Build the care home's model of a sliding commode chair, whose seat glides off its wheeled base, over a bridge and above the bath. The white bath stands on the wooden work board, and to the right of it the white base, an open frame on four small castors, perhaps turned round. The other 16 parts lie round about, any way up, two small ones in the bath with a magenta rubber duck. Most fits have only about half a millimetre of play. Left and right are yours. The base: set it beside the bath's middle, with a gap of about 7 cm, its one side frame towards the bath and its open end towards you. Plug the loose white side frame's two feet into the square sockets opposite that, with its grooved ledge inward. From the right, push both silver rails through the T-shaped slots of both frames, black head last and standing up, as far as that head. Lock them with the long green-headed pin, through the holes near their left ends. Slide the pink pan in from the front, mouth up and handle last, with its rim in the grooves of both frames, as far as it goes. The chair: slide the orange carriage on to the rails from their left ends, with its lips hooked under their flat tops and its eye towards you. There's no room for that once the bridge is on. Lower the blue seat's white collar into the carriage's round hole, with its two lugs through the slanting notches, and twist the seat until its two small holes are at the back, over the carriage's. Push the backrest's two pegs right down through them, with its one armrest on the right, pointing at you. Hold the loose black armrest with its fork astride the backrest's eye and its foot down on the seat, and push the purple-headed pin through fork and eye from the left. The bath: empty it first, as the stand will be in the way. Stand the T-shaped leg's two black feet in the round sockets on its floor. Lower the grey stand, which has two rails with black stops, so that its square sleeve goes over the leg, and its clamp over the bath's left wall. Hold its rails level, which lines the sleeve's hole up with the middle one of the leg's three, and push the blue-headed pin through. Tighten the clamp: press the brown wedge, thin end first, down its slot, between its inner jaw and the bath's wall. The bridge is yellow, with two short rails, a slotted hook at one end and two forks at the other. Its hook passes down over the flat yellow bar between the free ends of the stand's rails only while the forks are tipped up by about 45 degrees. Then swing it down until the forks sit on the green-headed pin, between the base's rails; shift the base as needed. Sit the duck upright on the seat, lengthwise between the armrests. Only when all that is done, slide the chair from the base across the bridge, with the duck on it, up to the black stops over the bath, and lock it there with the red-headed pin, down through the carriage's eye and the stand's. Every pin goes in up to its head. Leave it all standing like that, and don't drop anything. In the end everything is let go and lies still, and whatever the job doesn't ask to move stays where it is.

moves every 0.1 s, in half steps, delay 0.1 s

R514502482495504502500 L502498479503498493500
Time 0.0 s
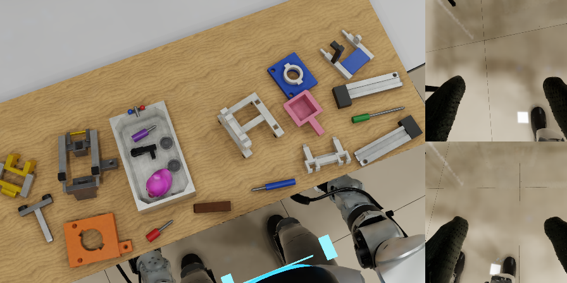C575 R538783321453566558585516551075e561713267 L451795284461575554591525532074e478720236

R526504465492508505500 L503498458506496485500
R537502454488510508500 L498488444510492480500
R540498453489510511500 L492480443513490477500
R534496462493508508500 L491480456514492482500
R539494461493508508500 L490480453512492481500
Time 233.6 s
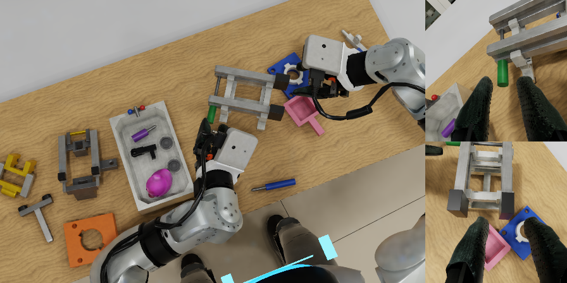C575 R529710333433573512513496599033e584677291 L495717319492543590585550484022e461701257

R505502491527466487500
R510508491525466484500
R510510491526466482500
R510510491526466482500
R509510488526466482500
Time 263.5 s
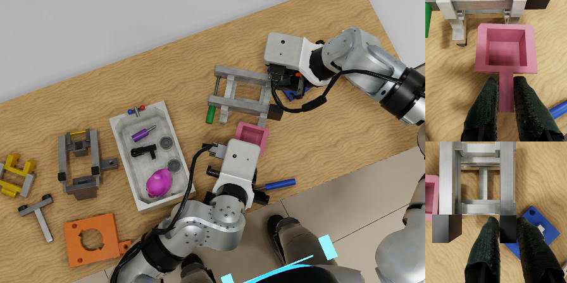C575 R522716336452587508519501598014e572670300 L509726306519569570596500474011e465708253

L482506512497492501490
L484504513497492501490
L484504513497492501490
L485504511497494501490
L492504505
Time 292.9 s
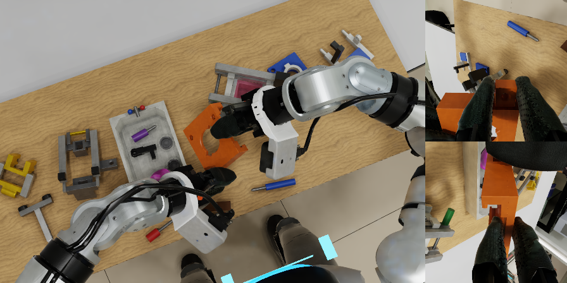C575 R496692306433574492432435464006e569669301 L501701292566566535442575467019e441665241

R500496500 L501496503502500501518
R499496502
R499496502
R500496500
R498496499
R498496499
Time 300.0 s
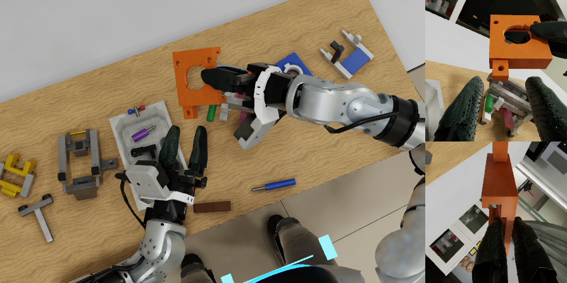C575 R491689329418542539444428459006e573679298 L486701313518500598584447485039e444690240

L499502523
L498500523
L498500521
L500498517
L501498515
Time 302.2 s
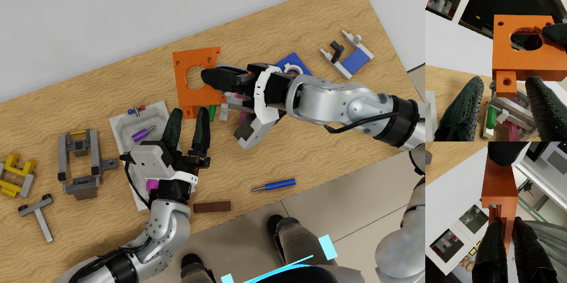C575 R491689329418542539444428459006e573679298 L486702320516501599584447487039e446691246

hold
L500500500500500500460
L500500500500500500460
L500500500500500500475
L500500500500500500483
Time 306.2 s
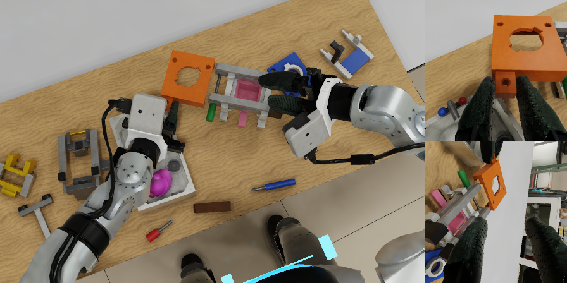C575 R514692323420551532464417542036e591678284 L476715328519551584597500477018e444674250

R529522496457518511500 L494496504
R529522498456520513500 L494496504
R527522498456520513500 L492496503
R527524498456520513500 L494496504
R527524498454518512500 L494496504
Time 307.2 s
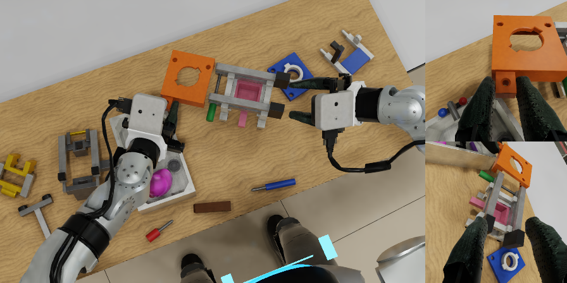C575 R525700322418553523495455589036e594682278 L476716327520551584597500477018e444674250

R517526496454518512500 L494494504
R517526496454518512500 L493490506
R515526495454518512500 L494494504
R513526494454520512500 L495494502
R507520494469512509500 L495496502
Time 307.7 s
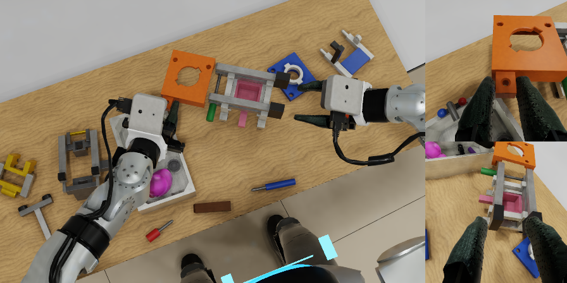C575 R527704322416552518512484598036e594684277 L476715328520551584597500477018e444676250

R503518497481508505500 L494496504
R501518498488504504500 L492496503
R499522497486504503500 L492496503
R499522497486504503500 L495496502
R500522496489504502500 L494496504
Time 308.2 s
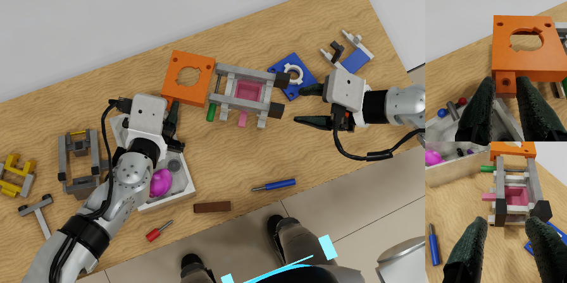C575 R528707322415551517518497598036e593685277 L476715328520551584597500477018e444676250

R500516496493502502500 L494496504
R500510496 L494496504
R500508496 L495496502
R500506496 L495496502
R500506496 L495496502
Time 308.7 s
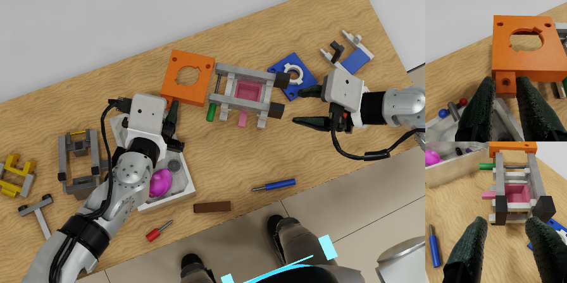C575 R528709322415551517519500598036e592686277 L476715328519551584597500477018e444676250

R500506496 L496498500
R501506496 L496498500
R501504496 L495498502
R501504496 L495498502
R500504496 L495498502
R500504496 L495496502
R501504496 L496498500
R501504496 L496498500
R500504496 L495496502
R487512499 L495496502
R478518502501498503500 L495496502
R481518504 L495496502
R487518501 L496496500
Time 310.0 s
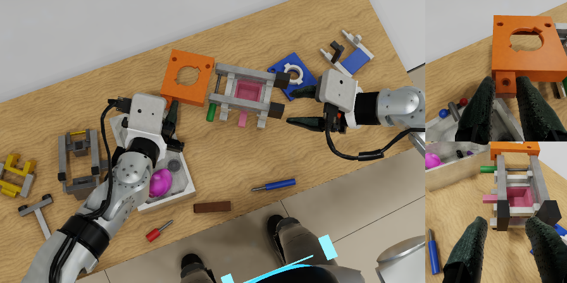C575 R525710322414549516519501598036e591688278 L475715328519551584597500477018e444676250

R487512501 L496496500
R485512501 L495496502
R487512501 L495496502
R489512500 L495498502
R492510499 L495496502
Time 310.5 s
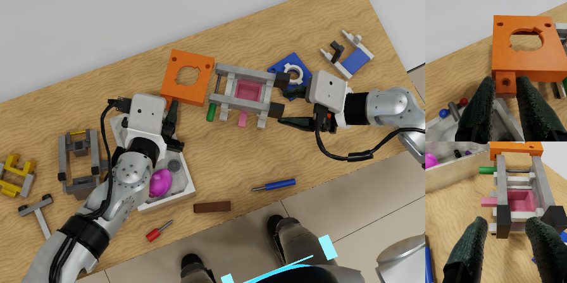C575 R522712323414549516519500598036e589690279 L475715328519551584597500477018e444676250

R492510499 L497496503
R491510501 L497498501
R491510501 L496496500
R494510498 L497496501
R497506497 L495498502
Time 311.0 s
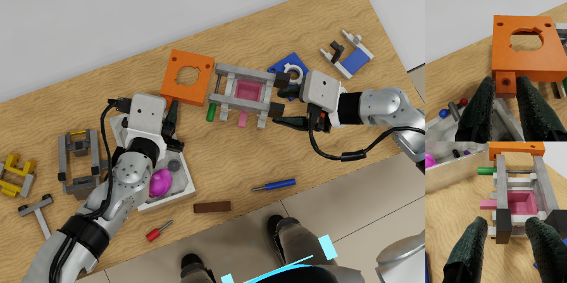C575 R520713323414549516519500598036e588691280 L475715328519551584597500477018e444676250

R499504497 L495496502
R499504497 L495496502
R499502497 L497498501
L497496501
L495496502
L495498502
L497496503
L495496502
L496498500
L497496501
L497496501
R500500500500500500464 L495498502
R500500500500500500464 L495496502
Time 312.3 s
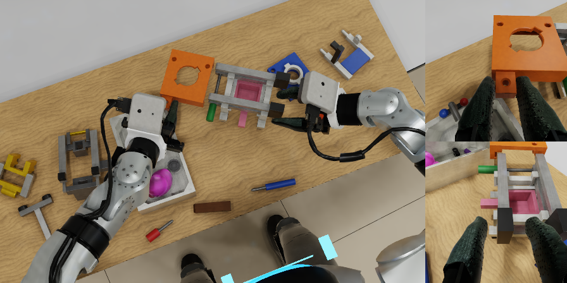C575 R520714323415549516519500598029e588691280 L475715328519551584597500477018e444676250

R500500500500500500479 L495496502
R500500500500500500488 L497498501
R500500500500500500488 L497496501
R500500500500500500488 L497496501
L495496502
L495496502
L495498502
L497498501
L497496501
L497496501
L495498502
L495496502
L497496503
L497496501
L497496501
L497496501
L495498502
L499496504503496499490
L502492505504494500490
L503492503504494500490
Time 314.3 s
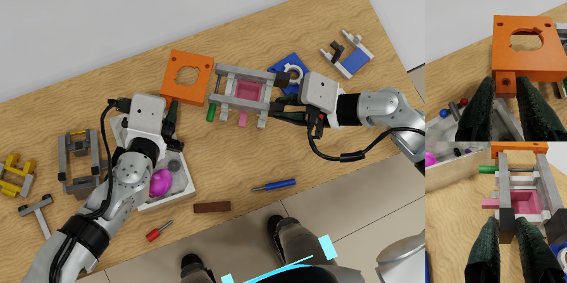C575 R520714323414549516518500598014e588691280 L475715328518551584598501478018e444676250

L508494501
L504496500
L502496501
L502496501
hold
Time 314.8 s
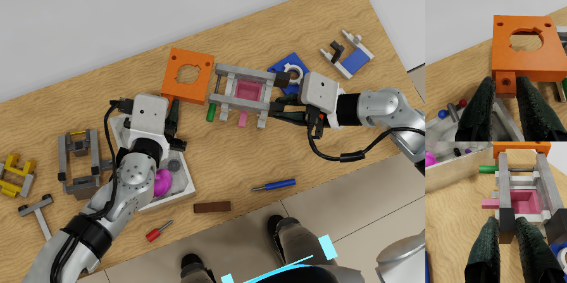C575 R520714323414549516518500598014e588691280 L476715328517550585598501480018e444676250

hold
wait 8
L502500501
L504500500
L507500498
L511500498
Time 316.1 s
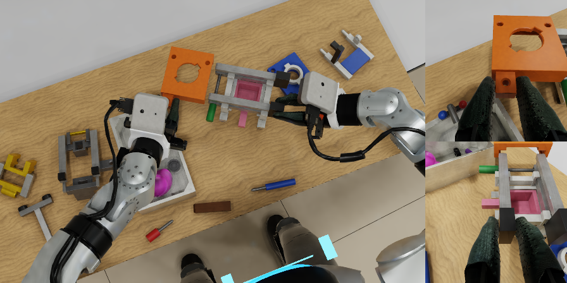C575 R520714323414549516518500598014e588691280 L476714328516549585598501481018e444676250

L511500498
L509502499
L504500500
hold
hold
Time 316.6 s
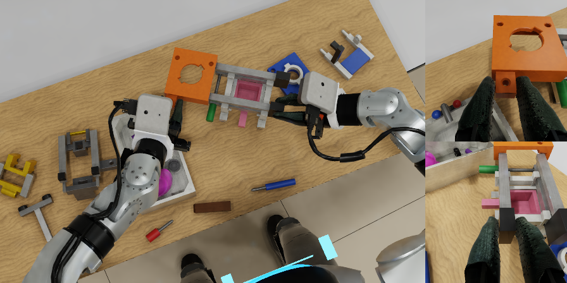C575 R520714323414549516518500598014e588691280 L477714328517549585598501481018e445677251

hold
L511500498501502498490
L521500495
L527500496500504500490
L533500493500506500490
L540502492498506499490
L549502491499508497490
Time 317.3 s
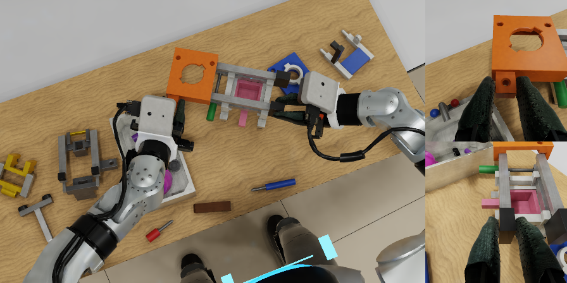C575 R520714323415549516518500598014e588691280 L479714327515549586598502482018e445677251

L547502490
L533500493
L535500492
L533502492e509520510
L531502493e509522510
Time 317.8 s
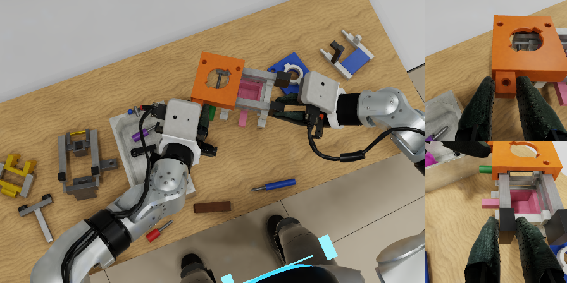C575 R520714323415549516518500598014e588691280 L489714326519549585598500479018e447678254

L533498493
L538500491
L538500491
L524500494
L521502495
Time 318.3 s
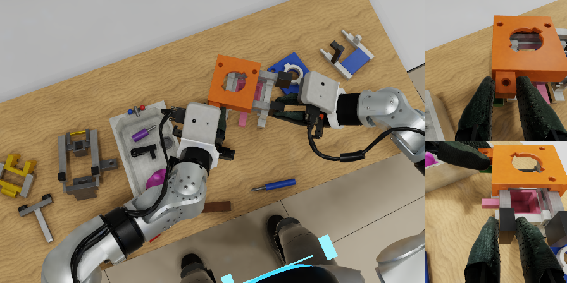C575 R520714323415549516519500598014e588691280 L496714324519549585598500478018e449682257

L519502495
L521500495
L519500495
L517502496e507516503
L515500495e506516502
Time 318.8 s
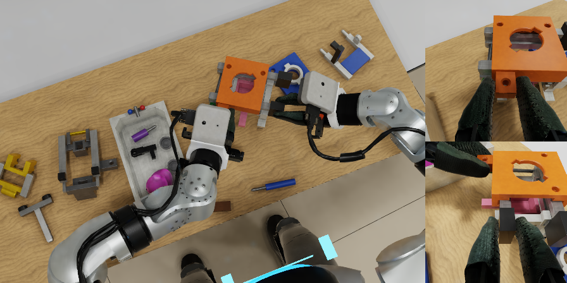C575 R520714323415549516519500598014e588691280 L499714324518549585598500479018e451683259

L514500497
L515500495
L512500496
L508500497
L505500498
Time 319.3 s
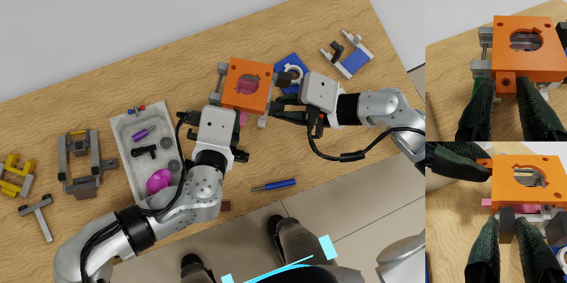C575 R520714323415549516519500598014e588691280 L501714323518549585598500479018e452684259

L505500498
L505500498
L505500498
L504500500
L504500500
hold
L503500499500502500515
L503500499500502500515
L503502499499502502512
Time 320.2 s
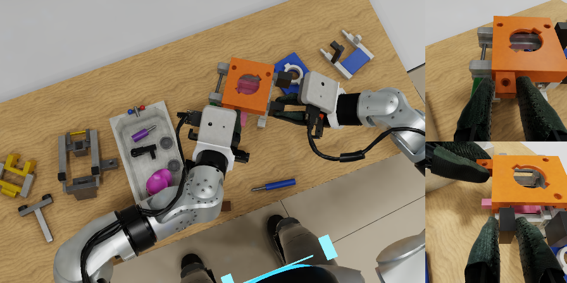C575 R520714323415549516519500598014e588691280 L501714323518549585598500479024e452684259

hold
hold
hold
hold
hold
hold
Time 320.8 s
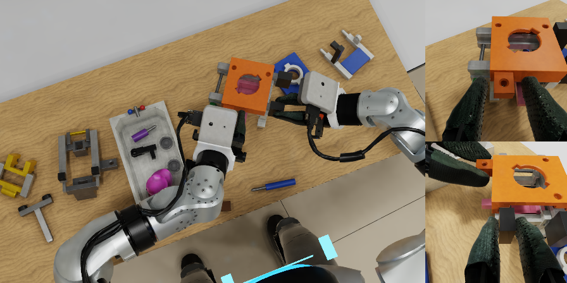C575 R520714323415549516519500598014e588691280 L501714323519549585598500478031e452684259

L497496490
L494490483500498500500
L495486474
L493484474
L496488483
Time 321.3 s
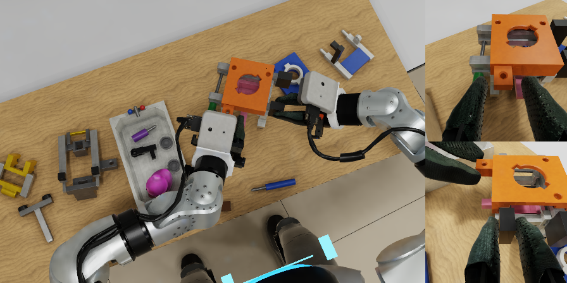C575 R520714323415549516519500598014e588691280 L501713320519549585598501478031e451684258

L499492491
L501496498
hold
hold
hold
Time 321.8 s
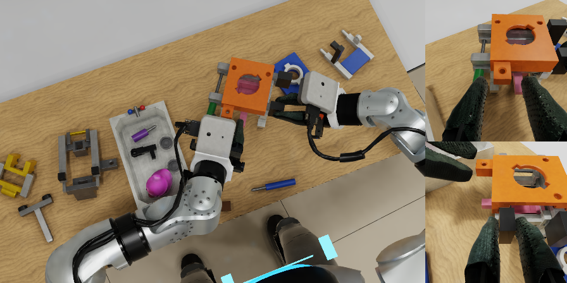C575 R520714323415549516519500598014e588691280 L500711319519549585598500478031e450683257

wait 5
R499500502 L484494496505498498500
L471490491510494497500
R505500498500492500490 L454486491517488496500
R509500493500484500490 L446486494521484495500
R508500495500486500490 L464488499516490498500
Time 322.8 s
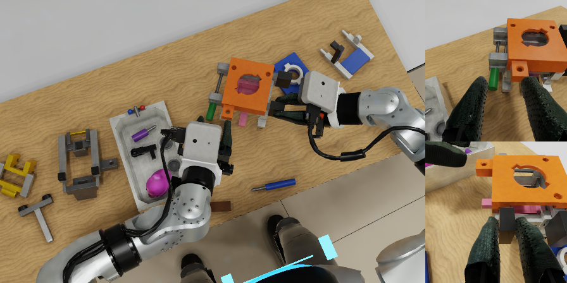C575 R520714323414549514517500599014e588691280 L494710318514544589599500484031e447683253

R509500493500484500490 L470488501507492498500
R510500491500482500490 L467490502500492500500
R508500490500482500490 L463492501496490499500
R507500488500478500490 L471494502487488499500
R510500487500476500490 L478496500480488501500
